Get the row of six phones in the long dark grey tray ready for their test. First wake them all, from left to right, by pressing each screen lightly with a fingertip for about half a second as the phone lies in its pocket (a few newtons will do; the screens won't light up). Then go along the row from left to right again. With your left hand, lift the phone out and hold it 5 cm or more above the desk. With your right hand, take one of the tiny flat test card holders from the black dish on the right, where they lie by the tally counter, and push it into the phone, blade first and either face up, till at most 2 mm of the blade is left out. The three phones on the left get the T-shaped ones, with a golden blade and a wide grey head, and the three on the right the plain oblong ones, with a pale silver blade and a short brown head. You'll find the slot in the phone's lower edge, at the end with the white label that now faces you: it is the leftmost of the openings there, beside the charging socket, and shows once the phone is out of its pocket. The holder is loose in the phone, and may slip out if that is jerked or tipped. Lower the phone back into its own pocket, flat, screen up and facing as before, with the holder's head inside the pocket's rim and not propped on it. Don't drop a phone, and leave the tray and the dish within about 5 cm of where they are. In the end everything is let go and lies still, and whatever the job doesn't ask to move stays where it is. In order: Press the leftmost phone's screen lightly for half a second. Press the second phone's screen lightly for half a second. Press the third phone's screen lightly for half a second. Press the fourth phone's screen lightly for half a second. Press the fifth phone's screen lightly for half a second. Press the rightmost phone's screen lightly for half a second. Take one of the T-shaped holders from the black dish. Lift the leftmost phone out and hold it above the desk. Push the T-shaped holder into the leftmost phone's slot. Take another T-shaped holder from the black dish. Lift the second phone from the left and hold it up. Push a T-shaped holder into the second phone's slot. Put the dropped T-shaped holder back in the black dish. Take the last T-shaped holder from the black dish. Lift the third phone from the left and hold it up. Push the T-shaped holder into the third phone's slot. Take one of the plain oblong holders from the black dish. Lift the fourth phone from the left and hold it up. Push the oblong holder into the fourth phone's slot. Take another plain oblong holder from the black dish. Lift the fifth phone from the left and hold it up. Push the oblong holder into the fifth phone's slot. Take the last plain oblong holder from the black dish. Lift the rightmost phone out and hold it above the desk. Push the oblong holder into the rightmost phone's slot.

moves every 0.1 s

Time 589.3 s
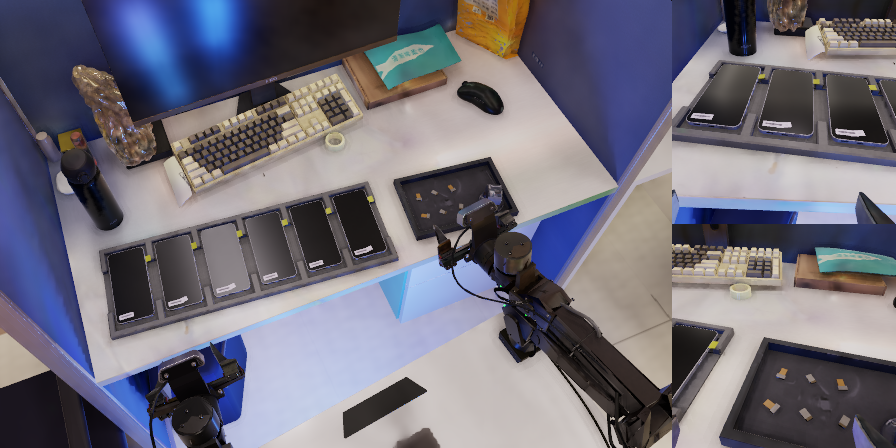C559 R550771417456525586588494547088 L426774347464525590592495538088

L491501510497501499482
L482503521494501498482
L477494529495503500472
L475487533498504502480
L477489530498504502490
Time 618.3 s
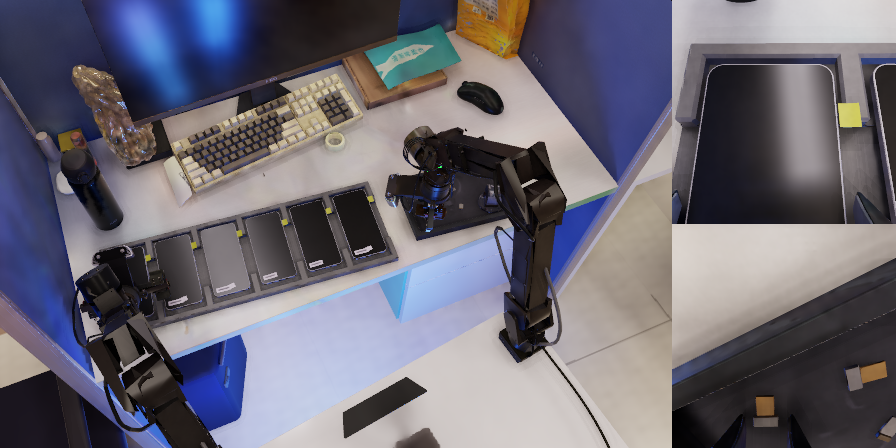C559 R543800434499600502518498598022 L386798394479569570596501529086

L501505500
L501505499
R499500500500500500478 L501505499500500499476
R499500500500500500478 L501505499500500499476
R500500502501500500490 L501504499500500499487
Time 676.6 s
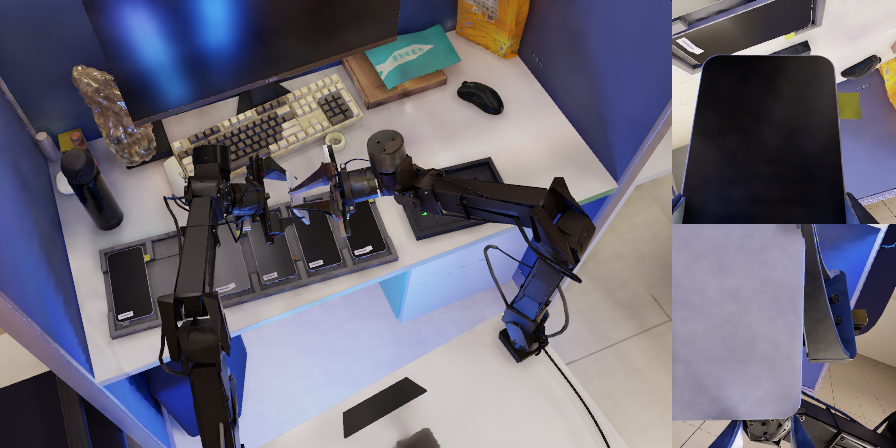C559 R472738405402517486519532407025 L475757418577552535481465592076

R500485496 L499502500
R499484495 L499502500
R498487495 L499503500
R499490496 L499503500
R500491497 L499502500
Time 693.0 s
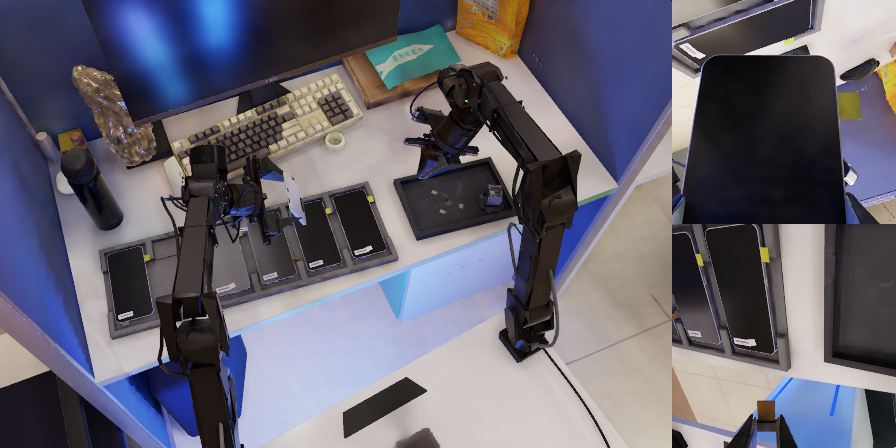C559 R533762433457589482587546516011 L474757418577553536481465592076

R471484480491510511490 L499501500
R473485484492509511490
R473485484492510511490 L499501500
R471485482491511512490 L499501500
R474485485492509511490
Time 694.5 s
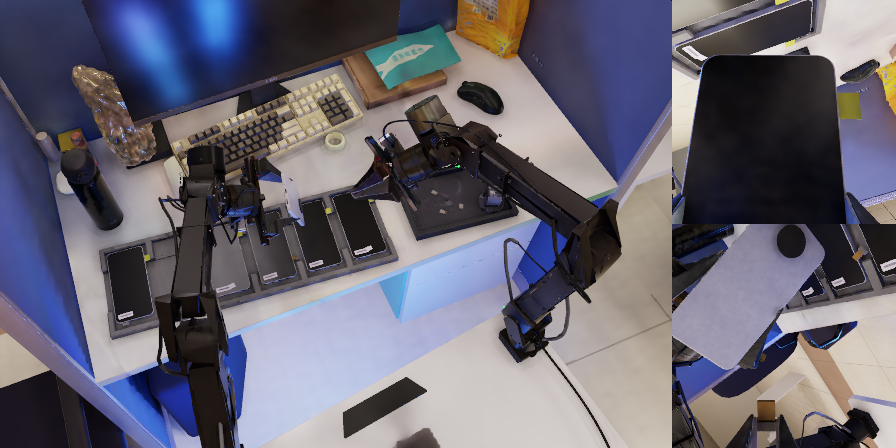C559 R499740409416553487553576464011 L473757418577553535481466592076

R471483485491510511490 L499500500
R474484487493509510490
R474482490493510511490
R471482488492511512490
R474484489493509511490
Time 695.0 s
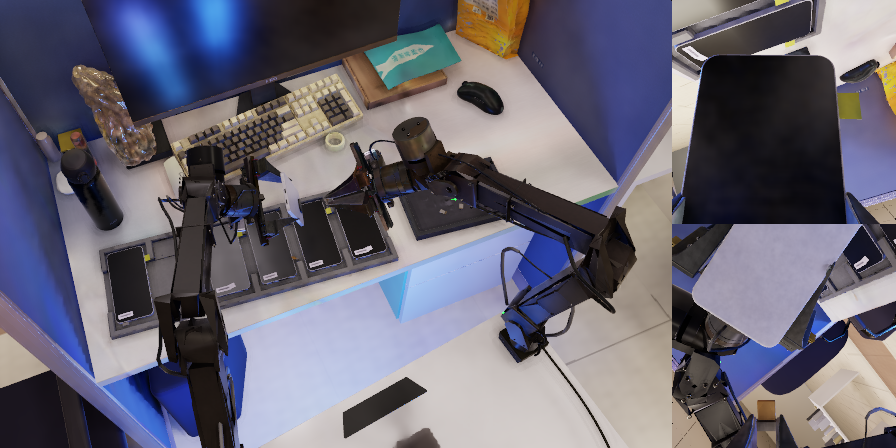C559 R487734401408538495535578448011 L472757418577553536481466592076

R475487495494508510490 L499500500
R475492499495507508490
R476494500496505507490
R485497501497503505490
R489500504498501504490
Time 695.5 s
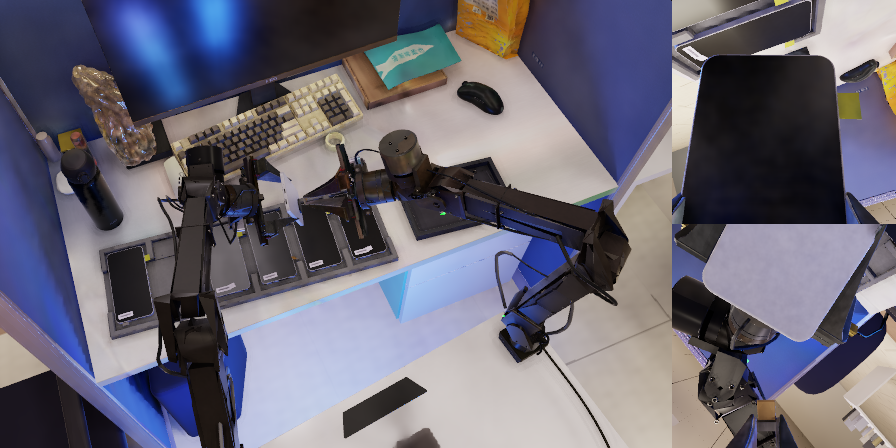C559 R478731401405530500524577441011 L472757418577553536481466592076

R490503506
R490505506
R492502503
R493500502 L502499500
R492500501 L504499500
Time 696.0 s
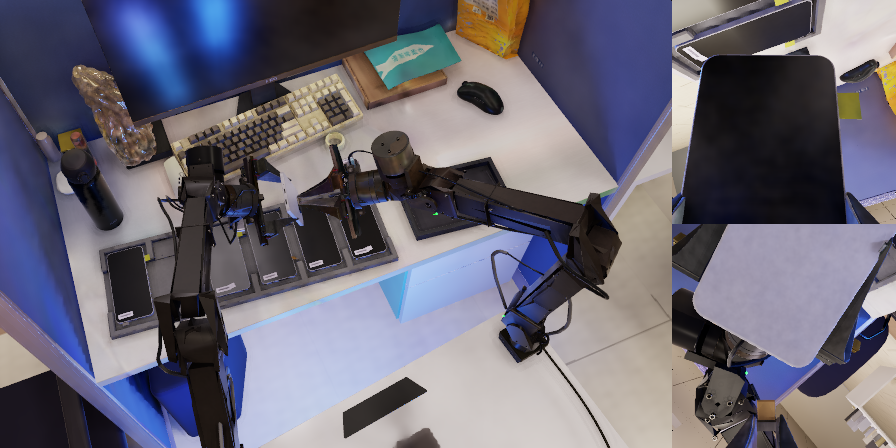C559 R476734402405530500524576440011 L472757418577553535481466592076

R492500500 L506499501
R493499500 L506499501
R493498501 L505499501
R493499500 L504499502
R495497500 L503499501
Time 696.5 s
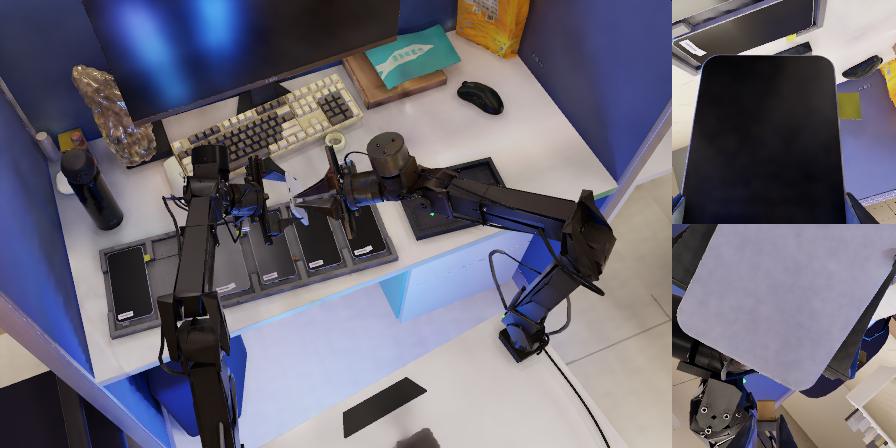C559 R474736403405530500524576440011 L475757418578553535482465592076

R496497500
R496497501
R497497501
R497497500
R497497500
R497498500
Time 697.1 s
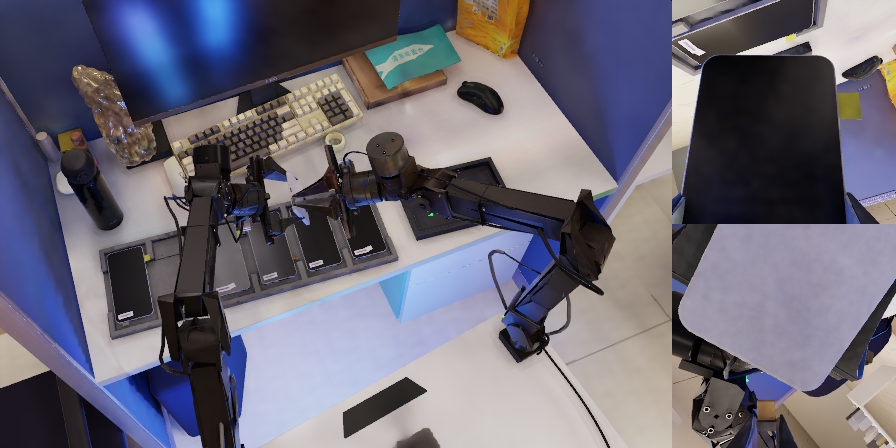C559 R473735403404528500523577440011 L475757418577553535482466592076

hold
hold
hold
hold
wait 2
R500501501498499501490
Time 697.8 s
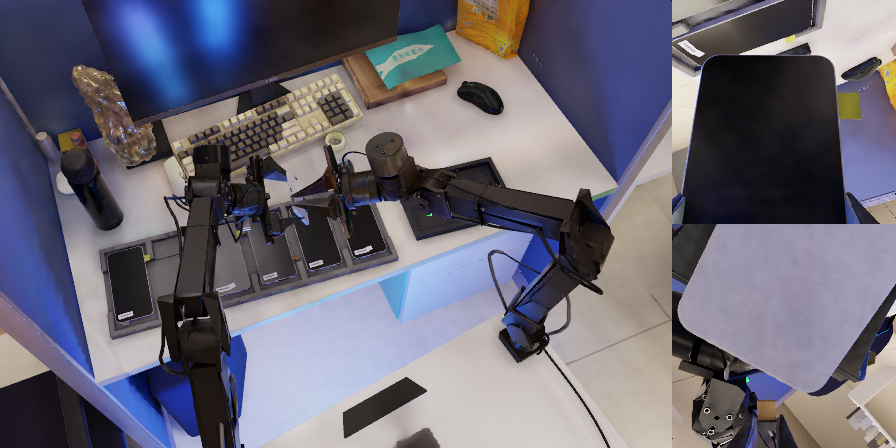C559 R473735403404528500522577440011 L475757418577553535482465592076

R500503502497498502490
R500504501497498502490
R500506500
R500505499
R500504499
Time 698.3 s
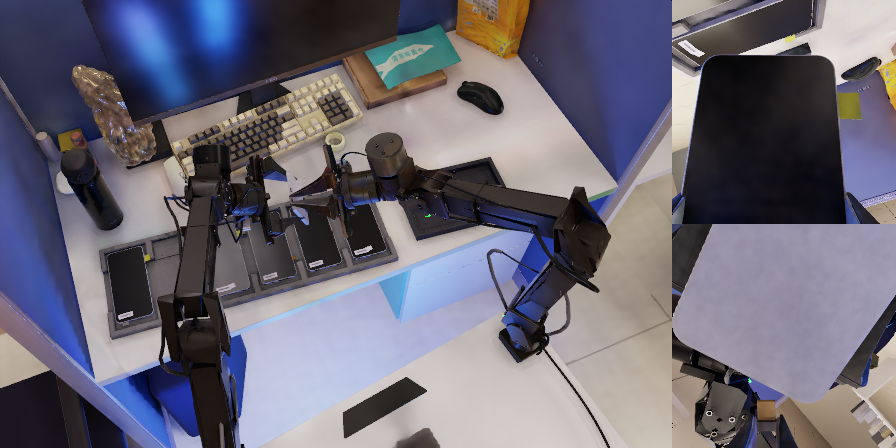C559 R472736404403525498521576438011 L475757418577553535482465592076

R501504499
R501503499
R501503499
R501503499
R501503500
